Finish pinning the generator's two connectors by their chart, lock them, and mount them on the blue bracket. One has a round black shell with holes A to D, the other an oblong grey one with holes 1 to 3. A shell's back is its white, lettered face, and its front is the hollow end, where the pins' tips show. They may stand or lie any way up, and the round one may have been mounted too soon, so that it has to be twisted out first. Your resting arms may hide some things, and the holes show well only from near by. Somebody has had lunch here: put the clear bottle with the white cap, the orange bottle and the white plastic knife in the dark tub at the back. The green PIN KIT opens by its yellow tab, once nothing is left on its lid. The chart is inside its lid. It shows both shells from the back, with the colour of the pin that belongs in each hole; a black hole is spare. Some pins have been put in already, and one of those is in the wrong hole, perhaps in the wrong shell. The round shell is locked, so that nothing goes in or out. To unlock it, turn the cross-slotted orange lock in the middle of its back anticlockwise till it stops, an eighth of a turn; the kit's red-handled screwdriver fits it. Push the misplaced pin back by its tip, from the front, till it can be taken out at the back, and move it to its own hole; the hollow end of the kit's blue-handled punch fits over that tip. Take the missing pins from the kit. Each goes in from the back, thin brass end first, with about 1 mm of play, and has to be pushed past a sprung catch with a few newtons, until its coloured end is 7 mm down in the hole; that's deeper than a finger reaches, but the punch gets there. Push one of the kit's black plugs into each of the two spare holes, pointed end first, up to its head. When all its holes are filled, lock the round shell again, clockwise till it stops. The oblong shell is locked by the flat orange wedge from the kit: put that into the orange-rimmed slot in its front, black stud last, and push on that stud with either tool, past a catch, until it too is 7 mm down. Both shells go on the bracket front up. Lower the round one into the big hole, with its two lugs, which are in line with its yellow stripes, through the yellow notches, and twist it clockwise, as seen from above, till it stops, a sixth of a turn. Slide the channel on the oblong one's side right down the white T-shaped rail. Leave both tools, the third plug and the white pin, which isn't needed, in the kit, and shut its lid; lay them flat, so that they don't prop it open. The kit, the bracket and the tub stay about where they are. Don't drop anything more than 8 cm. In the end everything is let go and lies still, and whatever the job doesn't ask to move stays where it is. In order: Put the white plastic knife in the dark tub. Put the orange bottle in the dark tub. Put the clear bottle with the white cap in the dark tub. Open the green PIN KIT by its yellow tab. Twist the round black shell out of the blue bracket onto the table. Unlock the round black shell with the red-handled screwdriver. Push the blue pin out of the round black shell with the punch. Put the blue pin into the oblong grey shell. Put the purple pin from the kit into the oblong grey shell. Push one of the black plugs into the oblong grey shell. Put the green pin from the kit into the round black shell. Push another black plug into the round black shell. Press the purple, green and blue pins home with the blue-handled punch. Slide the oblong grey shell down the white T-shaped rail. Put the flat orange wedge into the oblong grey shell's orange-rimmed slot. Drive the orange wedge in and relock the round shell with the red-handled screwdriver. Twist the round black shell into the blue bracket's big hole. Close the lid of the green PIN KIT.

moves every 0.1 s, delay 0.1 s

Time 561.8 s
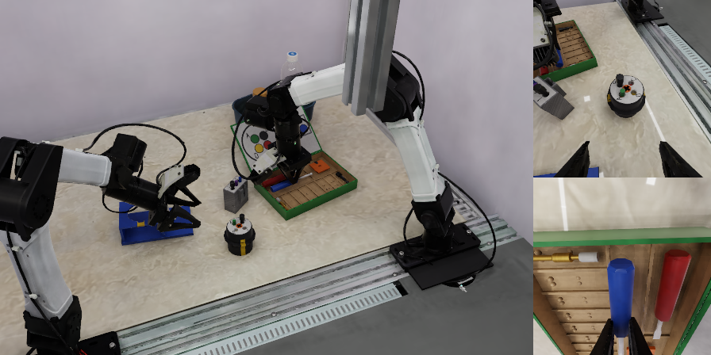C541 R518723505509600503448502585015 L466706458584554508510499401060

R489453480488497517490
R483455475484496522490
R478457472482496526490
R477459471481496528490
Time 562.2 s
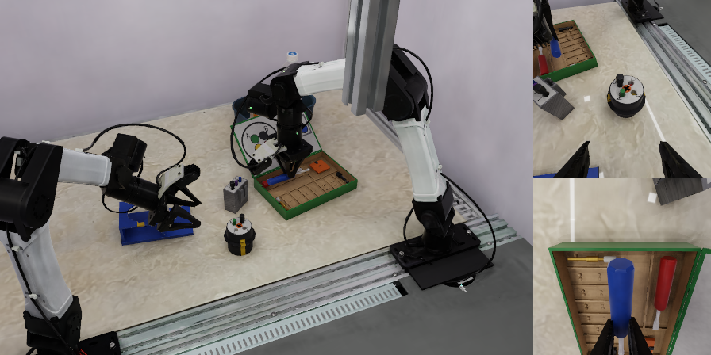C541 R515715501499600494445505583015 L466706458584554508510499401060

R477460470481496529490
R476462468480495529490
R474462469480495530490
R473461470480495531490
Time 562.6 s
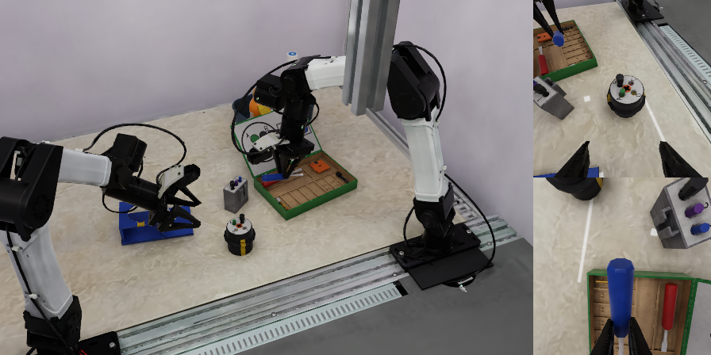C541 R511710492481595477442508581015 L466706458584554508510499401060

R473460470480495531490
R473457470480495532490
R472454470480495533490
R472453469480494533490
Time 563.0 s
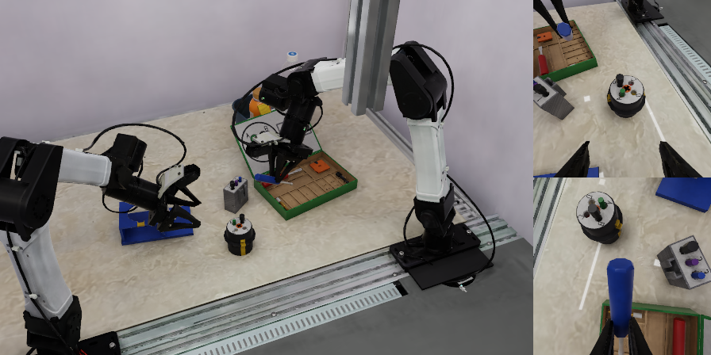C541 R506706484464584459438511578015 L466706458584554508510499401060

R473452470480495534490
R473451470480495534490
R474450470479495534490
R473447471479495534490
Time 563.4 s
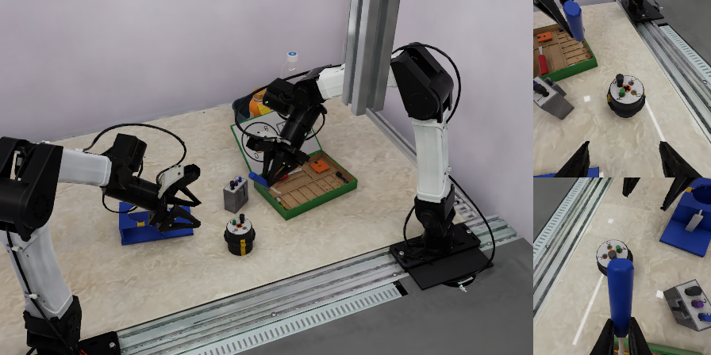C541 R501702477449567445434510574015 L466706458584554508510499401060

R474446471480494533490
R476446470481493533490
R479447473483493531490
R481447476484494529490
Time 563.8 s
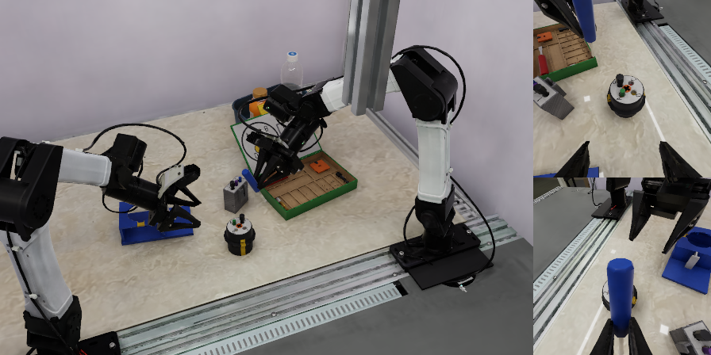C541 R496698469438545435431509572015 L466706458584554508510499401060

R484449480487494526490
R486450482489494524490
R489451484491493523490
R491453485492493522490
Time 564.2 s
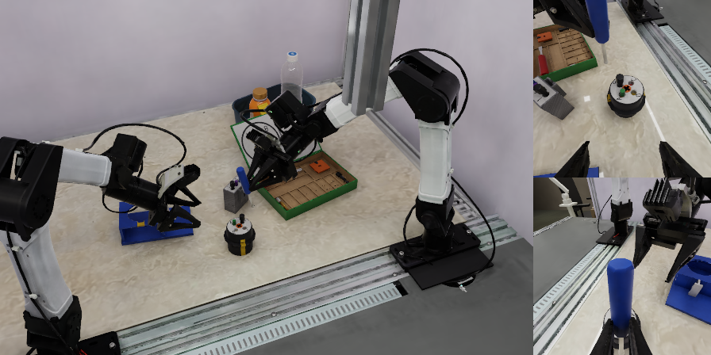C541 R491694465433527431430508571015 L466706458584554508510499401060

R494459487494493520490
R496466488495493517490
R498477491497494513490
R499488493499494510490
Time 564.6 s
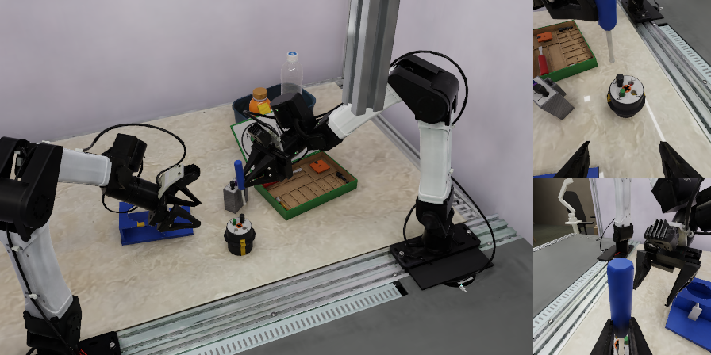C541 R489688462431514429429503570015 L466706458584554508510499401060

R500497494499494507490
R501501494500495506490
R501500494500495505490
R502497494500495505490
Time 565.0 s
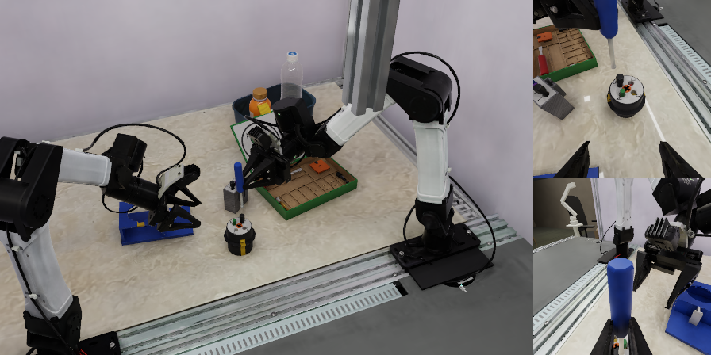C541 R489691462431511429428502570015 L466706458584554508510499401060

R501495494500495506490
R501496494500495505490
R501497494500495505490
R501496495500495504490
